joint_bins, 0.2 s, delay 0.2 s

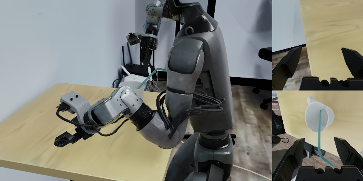R joints -45 -90 18 8 77 91 52, 205 -241 165, 7 56 -83, 6 -83 -56, 60. L joints -20 14 21 -37 39 76 -69, 288 215 89, 75 -21 -62, -24 -97 3, 82. Camera -87 836 508, 27 -88 -38, -96 -29 0

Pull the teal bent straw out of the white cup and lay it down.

120 131 144 132 121 128 139 186 128 128 128 128 128 128 128 255
